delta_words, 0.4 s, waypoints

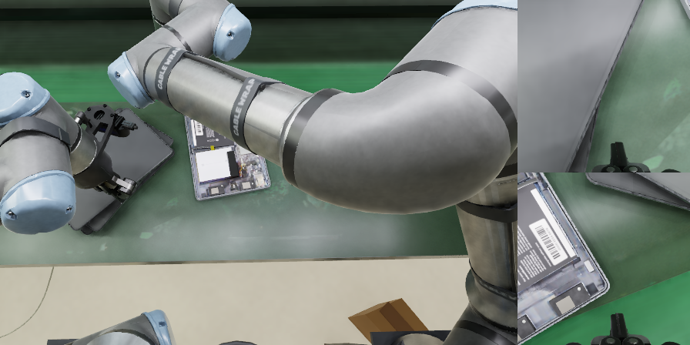R -170 675 527, -11 99 4, -94 -12 33, 0. L -267 674 254, 11 99 -3, 94 -12 -33, 0. Camera 747, 1 91 41, 100 -1 0

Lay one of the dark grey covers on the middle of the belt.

R left 12 near 13 tipnear 1 cw 5 tipright 1 L left 36 down 1 near 4 cw 5 tipleft 1 open 1
